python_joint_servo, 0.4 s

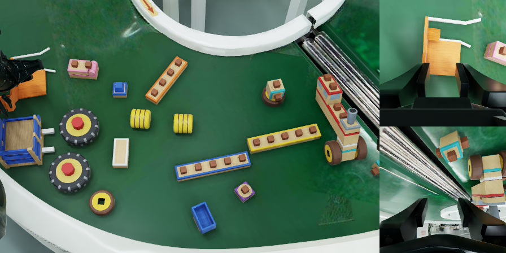R joints -8 110 -83 24 34 -34, 507 -315 107, 63 14 -76, -20 98 1, 51. L joints 24 123 -105 -9 52 2, 495 500 73, 46 5 -88, 41 -90 16, 33. Camera 10 22 1019, 42 9 -90, 20 -98 0
right.servo_j([-0.137, 1.922, -1.442, 0.425, 0.595, -0.601])
right.gripper.move(0.051)
left.servo_j([0.424, 2.150, -1.829, -0.162, 0.913, 0.040])
left.gripper.move(0.033)

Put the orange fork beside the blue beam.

left.servo_j([0.439, 2.135, -1.856, -0.064, 0.857, 0.108])
left.gripper.move(0.032)
